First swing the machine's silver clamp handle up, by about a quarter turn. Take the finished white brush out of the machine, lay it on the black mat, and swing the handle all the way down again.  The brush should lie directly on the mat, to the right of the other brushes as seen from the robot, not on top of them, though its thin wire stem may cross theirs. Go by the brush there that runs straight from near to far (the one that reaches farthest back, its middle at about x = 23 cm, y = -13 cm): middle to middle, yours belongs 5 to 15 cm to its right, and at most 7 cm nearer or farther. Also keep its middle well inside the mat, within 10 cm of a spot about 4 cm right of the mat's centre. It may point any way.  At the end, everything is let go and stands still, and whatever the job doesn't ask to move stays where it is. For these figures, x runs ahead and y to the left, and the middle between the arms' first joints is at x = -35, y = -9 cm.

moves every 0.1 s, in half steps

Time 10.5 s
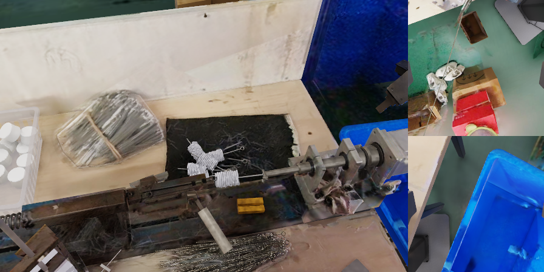C551 R608655402482595527583500556080e656645350 L426582267508600497599491487080e400561218

R488492496502492501500e495498507
R459470493508474503500e481492521
R422444483513450502500e463484543
R397422470519428504500e448474561
R389406460528412502500e440464573
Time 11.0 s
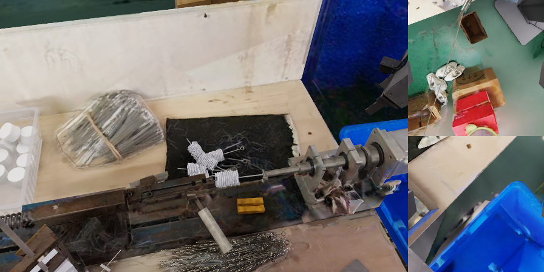C551 R591644395470592524548493588080e649641359 L426582267508600497599491487080e400561218

R395402447534404497500e434452578
R413404443539402493500e433444580
R432414443541404490500e436438575
R452428450541412487500e443438568
R470442462539428486500e453440557
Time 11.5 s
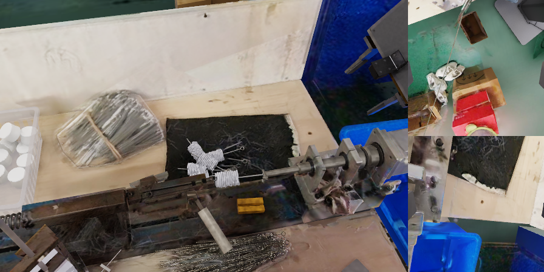C551 R575626380460590520466465587080e635629376 L426582267508600497599491487080e400561218

R483458476531448490500e464452541
R489474488518468495500e479470524
R492486497507490500500e490486510
R494492501
R496496502
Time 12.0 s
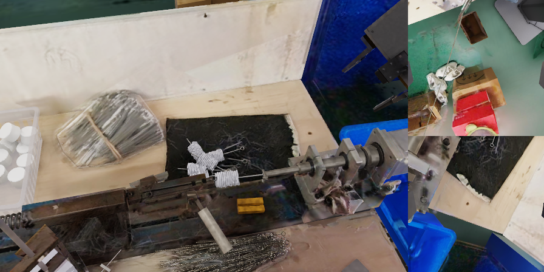C551 R573620376460589522442456569080e629622382 L426582267508600497599491487080e400561218

R497496501
R497496501
R497498501
hold
R492500497501496498500e494498498
R471504485501486496500e478498492
R443512466500472493500e463500484
R420520447501460488500e445500474
R404526431503452485500e432498465
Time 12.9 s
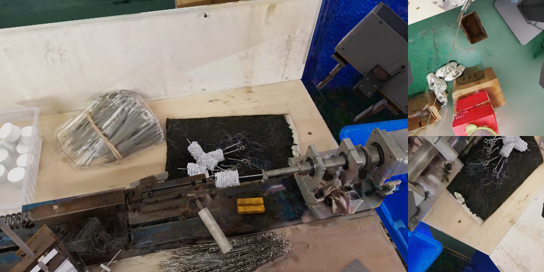C551 R562623370461591516427459555080e623622379 L426582267508600497599491487080e400561218

R392532413507444486500e422494458
R387540400511438484500e416492449
R391546393515434481500e415486444
R396550387518434481500e416482439
R406554389522436482500e421480435
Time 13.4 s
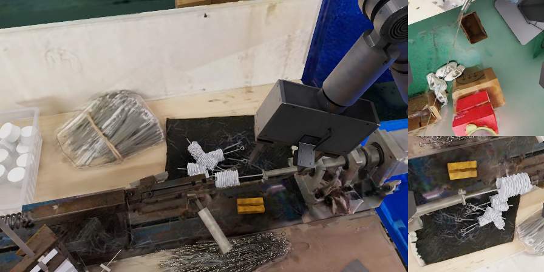C551 R531636342471595506404471493080e601619364 L426582267508600497599491487080e400561218

R417554394527438482500e428480436
R431552406526444484500e437478440
R444546423525450485500e448480445
R457538439522460489500e460482453
R470526455517470493500e471486465
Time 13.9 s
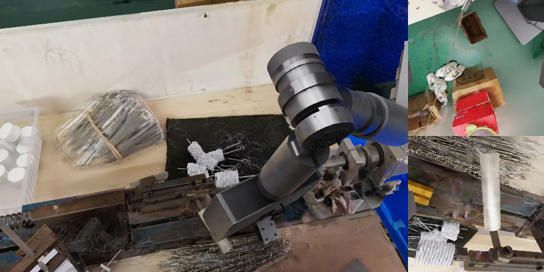C551 R515648323478596516416490446080e587615351 L426582267508600497599491487080e400561218

R484514474511482495500e485492480
R492506490503494499500e494498491
R498502499
hold
hold
hold
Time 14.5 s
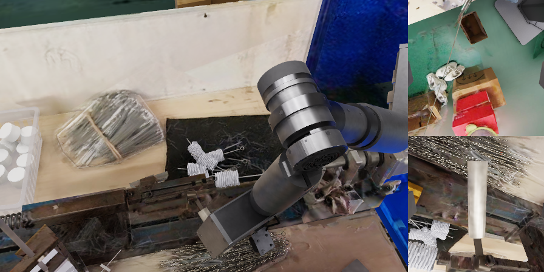C551 R513649320478596518419493441080e585614349 L426582267508600497599491487080e400561218

R497510505500500500463
R490518510500500500463
R491522513501500498483
R493522514e510522482
R491522513e514526480
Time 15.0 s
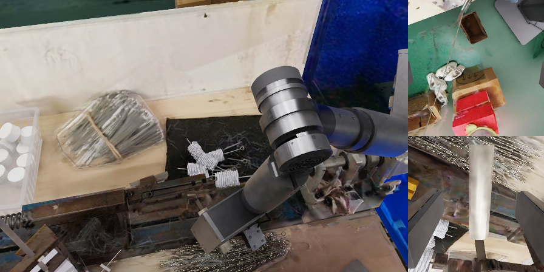C551 R511653324478596519420494441045e586616348 L426582267508600497599491487080e400561218

R494526505
R492524512
R491524513
R493524510500502500485
R497524508500502500485e512518486
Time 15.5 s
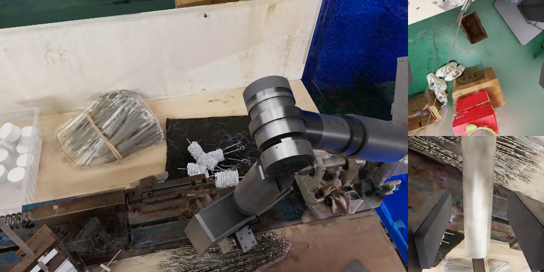C551 R508659326478596519419493441032e588618347 L426582267508600497599491487080e400561218

R499514502499502502481e509516484
R499506494497504501485
R492498490489516502495
R484492484481528506500
R481492482478532507500
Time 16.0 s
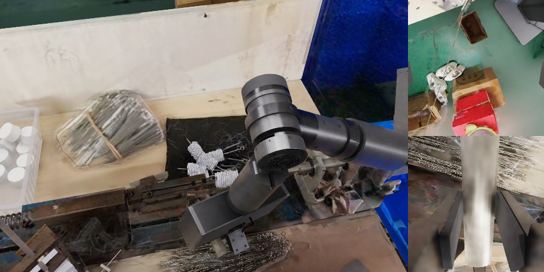C551 R506660324477596513412485454019e589621343 L426582267508600497599491487080e400561218

R481492482478532507500
R480490484478530507506
R480488486478532507500
R480488491481532506500
R478488490481532506500e497494505
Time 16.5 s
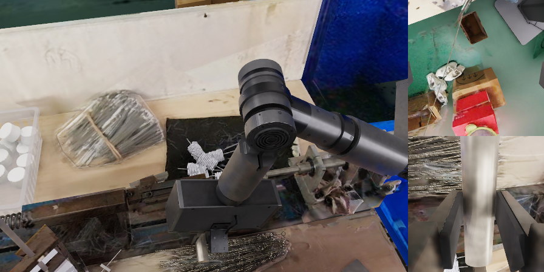C551 R501657322474596503405474483020e588621338 L426582267508600497599491487080e400561218

R478488492478530507500e498494511
R477486501481530506500
R478486500479532505500
R480486498478532507500
R478486500480530508500e504500512
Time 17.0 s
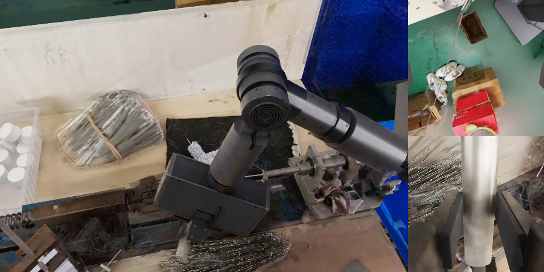C551 R494653321466594492408468522019e588621337 L426582267508600497599491487080e400561218

R480486501478530507500e504498519
R480486511481530506500
R480486511481532506500
R482486509479532505500
R482486509478530507500e509502518
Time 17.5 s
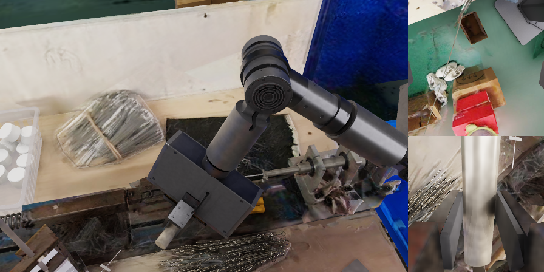C551 R488649323457589486421470554019e589622338 L426582267508600497599491487080e400561218

R482486512480530508500e511504527
R485490521484532506500
R487490515482528505500
R489490512484522506500e510504517
R490492510487520505500e511502527
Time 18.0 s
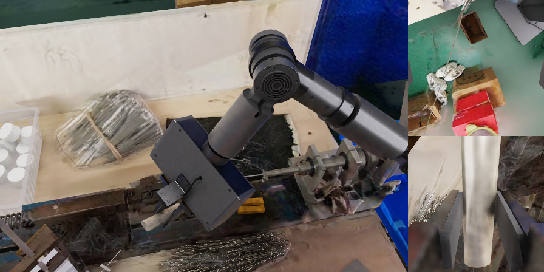C551 R485646326449584484439477576019e591624341 L426582267508600497599491487080e400561218

R496496512496510502514
R502498504500502500514
R508488503500500500519
R512480504500500500514e503490531
R514476505e503488538
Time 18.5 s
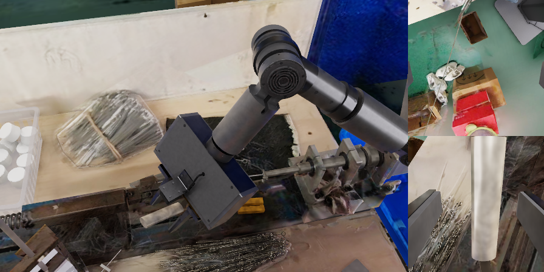C551 R486643326447583483443479579047e592623345 L426582267508600497599491487080e400561218

R515476513
R513478509
R507488505
R501496503
hold
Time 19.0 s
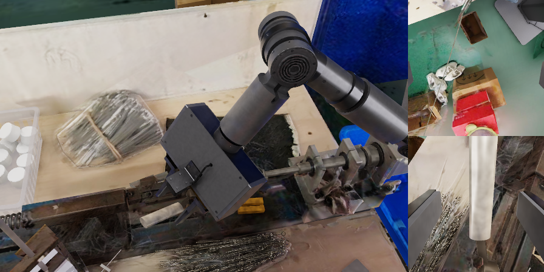C551 R488640327447584484442479579047e593622349 L426582267508600497599491487080e400561218

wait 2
R505504506498504496500e502500504
R526512523496512488500e503496514
R549520546494524477500e505492528
R566524563494534469500e507486536
R576522572496540468500e508484542
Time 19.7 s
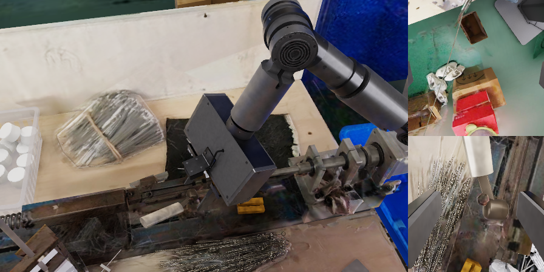C551 R500644337462592490458493591047e593620354 L426582267508600497599491487080e400561218

R580516575496542468500e509482543
R577508568499540470500e507482539
R563502553500534476500e506484531
R537500535500520486500e504490519
R511500515501506496500e502496508
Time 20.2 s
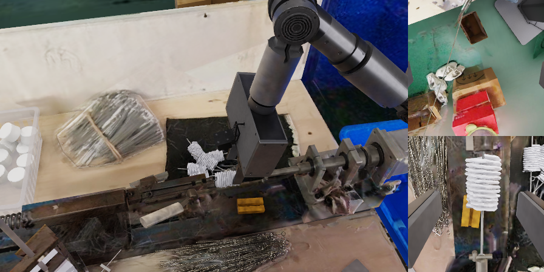C551 R516646350480598496485501599047e595616362 L426582267508600497599491487080e400561218

hold
hold
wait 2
R496510499
R492522497
R492526497
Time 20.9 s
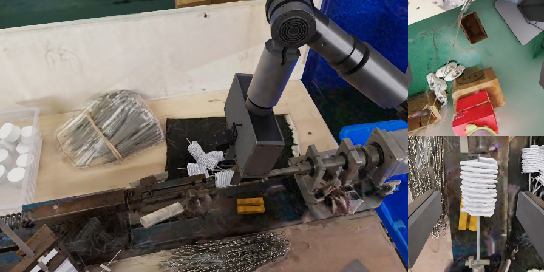C551 R515648351480598497485500599047e595617362 L426582267508600497599491487080e400561218

R492526497
R492526497
R493526495500502500490
R495524497500502500490
R498516499
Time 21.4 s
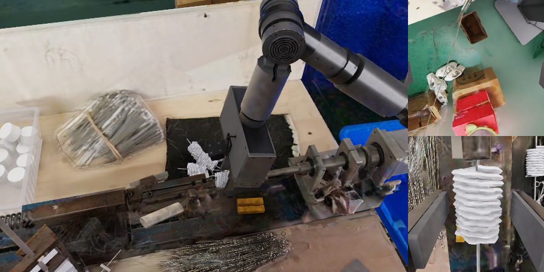C551 R513654351480598497486500599038e596619360 L426582267508600497599491487080e400561218

R501506498500500500477
R501502498500500500477e500506490
R498502499500500500493e497504491
R499502497498500499494
R501500498500500500494
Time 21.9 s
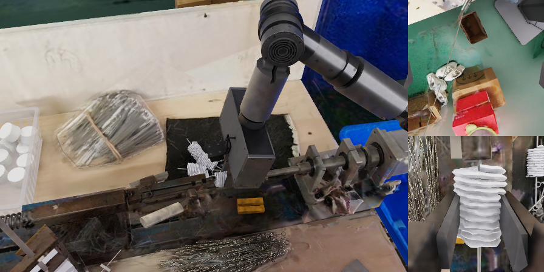C551 R513655351480598497486500599021e596619359 L426582267508600497599491487080e400561218

R500500500500500500495
R500494500500500500505
R500486500
R498478499
R498472499
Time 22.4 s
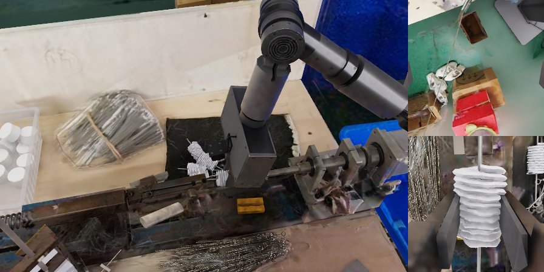C551 R514653350481598497487500599021e596619360 L426582267508600497599491487080e400561218

R497470501
R499470502
R499470502
R497470501
R497482501
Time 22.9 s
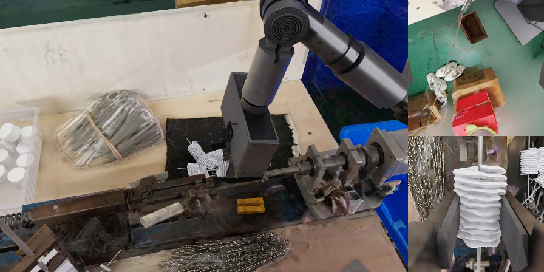C551 R513646351481598497487500599021e593615361 L426582267508600497599491487080e400561218

R498494499
Re497504491
hold
hold
hold
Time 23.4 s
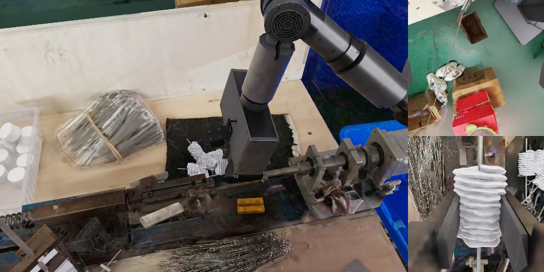C551 R513645351481598497487500599021e593615360 L426582267508600497599491487080e400561218

hold
R495508511e501500503
R486530539498506499500e507498515
R480558578497512498500e513496526
R481582616495518497500e521494536
R490598644498524496500e524492543
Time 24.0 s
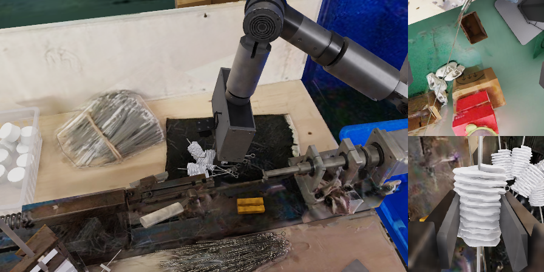C551 R508659368480598496496503600021e596614365 L426582267508600497599491487080e400561218

R508604661501526496500e527490545
R525604665501526496500e528490544
R538592653502524497500e527490538
R540572625504522498500e523494530
R530542576504514498500e515496517
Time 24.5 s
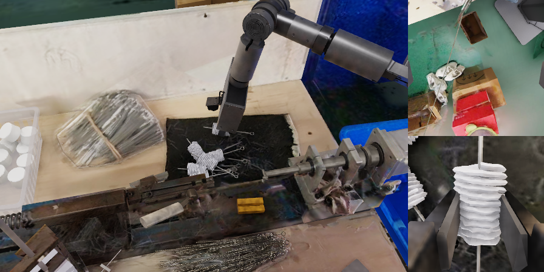C551 R513681404482598502516501599021e602612375 L426582267508600497599491487080e400561218

R516516530e505498506
R505504506
hold
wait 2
R500512500
R500524500
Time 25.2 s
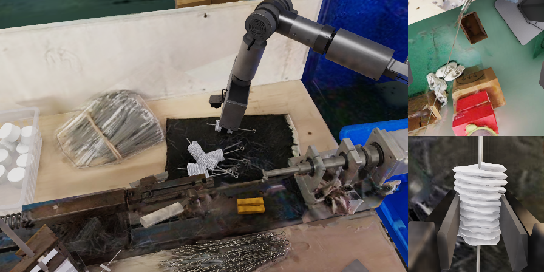C551 R515684408482598503518500598021e603612375 L426582267508600497599491487080e400561218

R501526498
R499518497
R501512498
R501506498500500500515
R500504500500500500515e495506487
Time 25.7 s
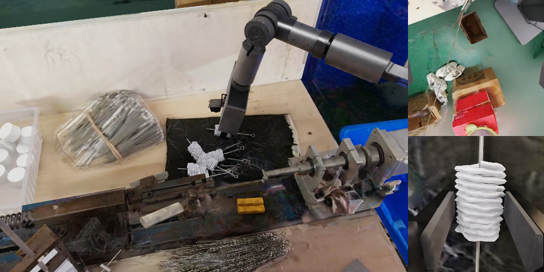C551 R515687409482598504518499598033e602613374 L426582267508600497599491487080e400561218

R500494500500500500514e492504487
R497482493497500501510
R499476497500500500505
R499472502
R499472502
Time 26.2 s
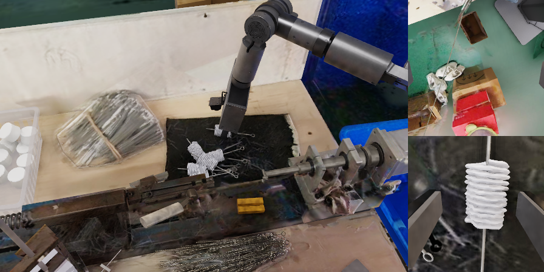C551 R515683407483598503518500598047e601613373 L426582267508600497599491487080e400561218

R501472503
R501472503
R499472502e493498493
R499484502e492500490
R498498496
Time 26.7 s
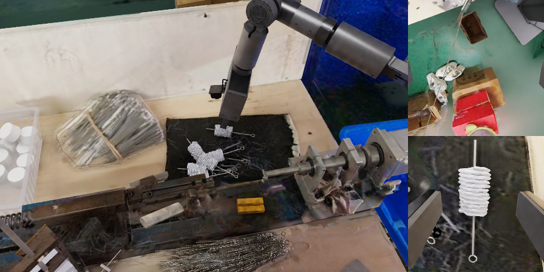C551 R515677409482598504519499598047e601612374 L426582267508600497599491487080e400561218

hold
hold
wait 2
R486488485501494503500e497498498
R450456449502480511500e488498489
R414416399505464521500e477500477
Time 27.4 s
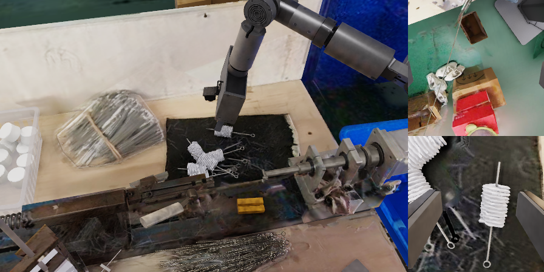C551 R508670401476597503508499600047e599612372 L426582267508600497599491487080e400561218

R396384348508452527500e469500467
R399362309510442531500e466498462
R419356286512434532500e465498459
R447362281512436532500e466498457
R476382299510442528500e471498461
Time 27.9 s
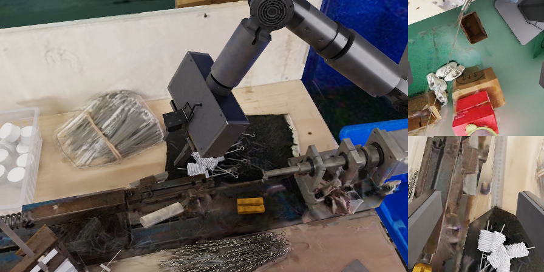C551 R488635349452587490456485589047e591612363 L426582267508600497599491487080e400561218

R498412341510454521500e477498470
R502446402505474513500e486498481
R502480462501490506500e496500492
R500498493
hold
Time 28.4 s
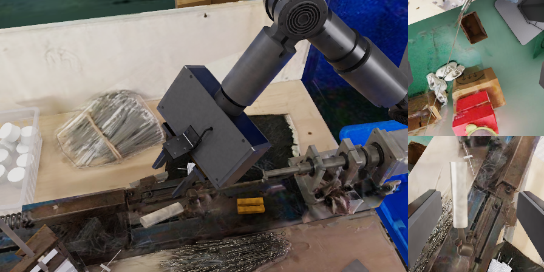C551 R488625331447583484442478579047e589612358 L426582267508600497599491487080e400561218

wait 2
R501512498500500500495
R501522496500500500495
R500528493
R500528490
R501526491
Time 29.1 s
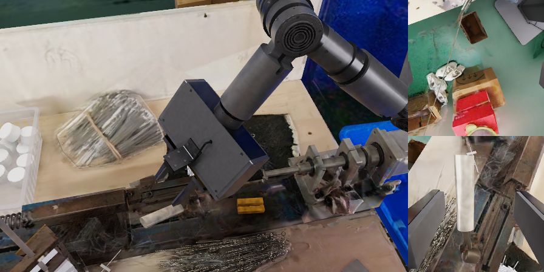C551 R488631329447583484443479579043e590615357 L426582267508600497599491487080e400561218

R500526493
R499528494
R500530493
R500530493
R500526493
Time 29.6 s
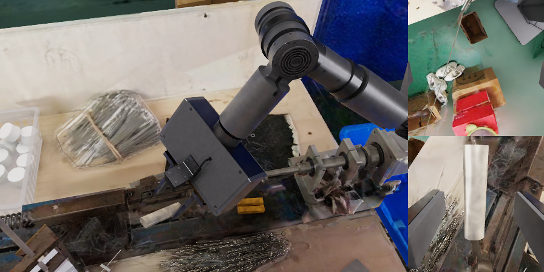C551 R488638327447583484442478579043e593619355 L426582267508600497599491487080e400561218

R495524494501500498495
R489524495500500500495
R488524496500500500494
R492514497500500500495
R492512497500500500492
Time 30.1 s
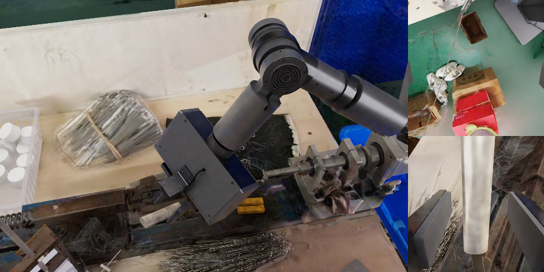C551 R485643327447583484443478579032e593620354 L426582267508600497599491487080e400561218

R489518495500500500492
R493514495501498498492
R499506494501496498492
R507506490509484497492
R513510485519472494494
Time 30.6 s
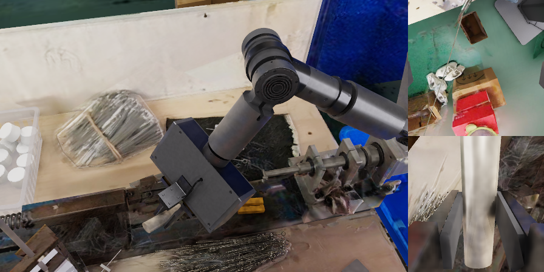C551 R485647325450585484435475572019e592620353 L426582267508600497599491487080e400561218

R513512485521470495500
R515512486519470494500
R516512487519470494500
R517512490519472494506
R518514491520472492500
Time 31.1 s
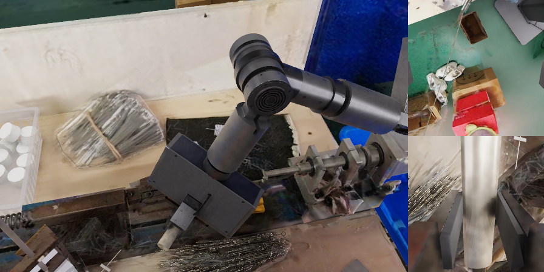C551 R490651322460591487416469544019e589615355 L426582267508600497599491487080e400561218

R517512493521470495500
R519512494521470495500e494498488
R519514496520472492500e493502483
R520512492517472493500
R519512496519470494500
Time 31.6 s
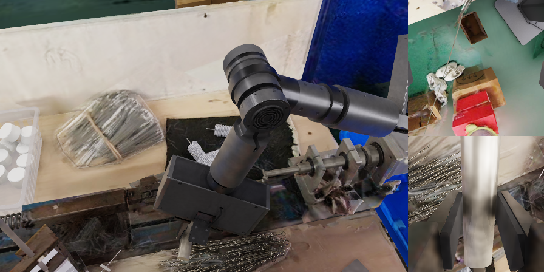C551 R496655321468595495406469512019e587613354 L426582267508600497599491487080e400561218

R522514500519470494500
R522514503519472494500e499508484
R520512506521472495500e500514478
R520512499517470493500
R521512505519470494500
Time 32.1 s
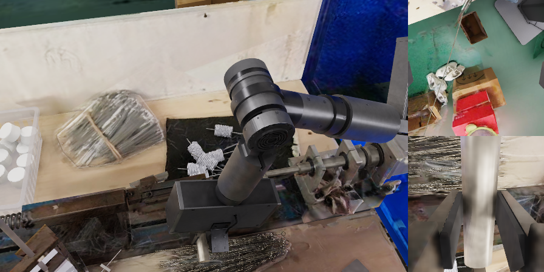C551 R501658322474597503405475481019e586613353 L426582267508600497599491487080e400561218

R522510510521472495500e504510491
R520510514519472494500e505516482
R520512506517472493500
R521510512519470494500
R517508517519470494500e508512496
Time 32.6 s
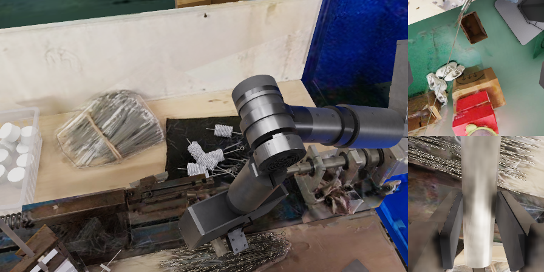C551 R506661326478596516416489447019e587615352 L426582267508600497599491487080e400561218

R514506515516478494500e510520482
R512506504509486497500
R506500502504492498514
R503498502501498498514e505516479
R503488499500500500531e504516473
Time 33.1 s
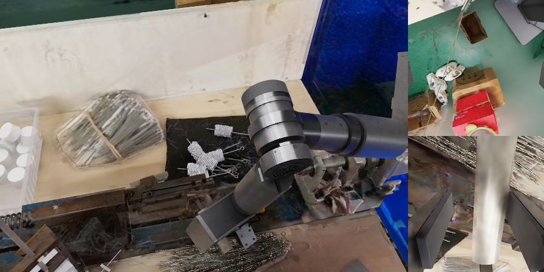C551 R509661328479596521421496439042e588618349 L426582267508600497599491487080e400561218

R507480486497500501526
R506472492499500502508
R505472493
R505474493500500500520
R505474493500500500520e493498485
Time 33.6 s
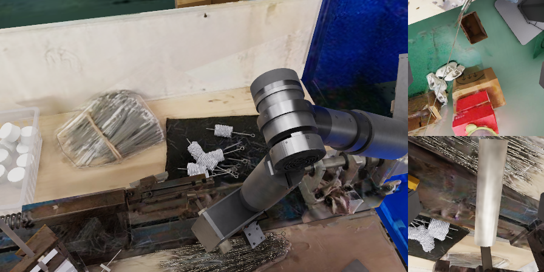C551 R511655326479596520421495439074e588617348 L426582267508600497599491487080e400561218

R502472494500500500505e494500484
R503472492
R506472492
R502482494
R497494498
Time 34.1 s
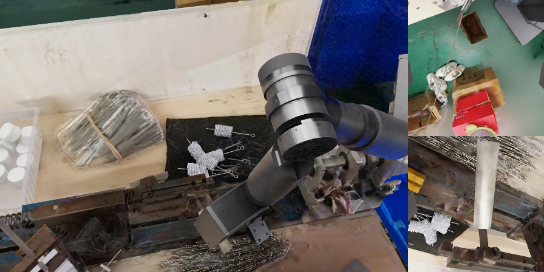C551 R512649325479596520421496439079e586616345 L426582267508600497599491487080e400561218

hold
hold
hold
hold
hold
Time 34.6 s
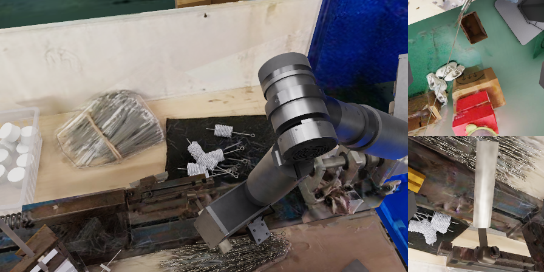C551 R512649325479596520421495439079e586616345 L426582267508600497599491487080e400561218

hold
hold
hold
hold
hold
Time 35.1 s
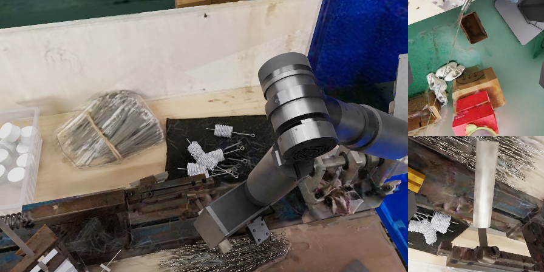C551 R512649325479596520421495439079e586616345 L426582267508600497599491487080e400561218

hold
hold
hold
hold
hold
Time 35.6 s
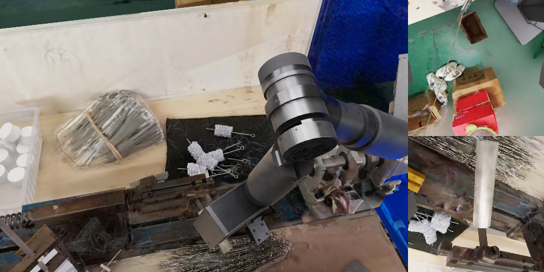C551 R512649325479596520421495439079e586616345 L426582267508600497599491487080e400561218

done
